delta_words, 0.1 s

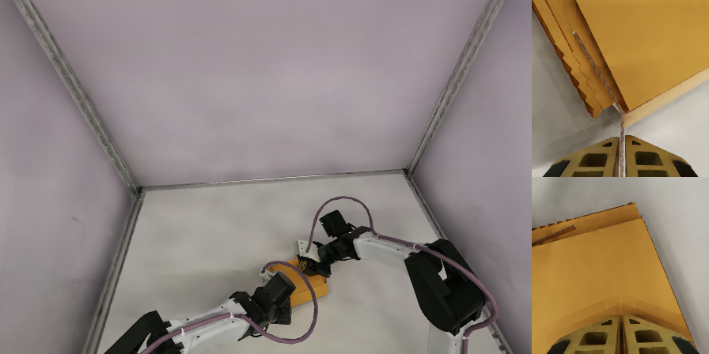R 83 830 377, -71 70 -6, -5 4 100, 0. L 17 845 265, 31 89 34, 95 -28 -14, 0. Camera 884, -2 73 68, 100 3 0

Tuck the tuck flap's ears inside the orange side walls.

R right 8 up 14 away 19 tipaway 2 tipleft 2 L right 2 up 1 away 1 tipnear 5 tipright 2 close 1
